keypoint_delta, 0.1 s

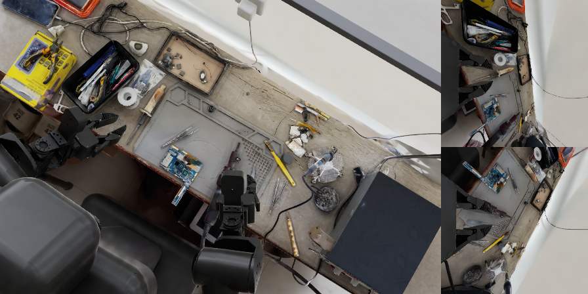R 50 1261 93, 10 81 58, 99 -11 -2, 29. L -266 1264 238, 61 66 44, 64 -9 -76, 30. Camera 1363, 0 99 14, 100 0 0

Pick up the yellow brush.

R516505539493514473483514485 L530509506501502486511504482
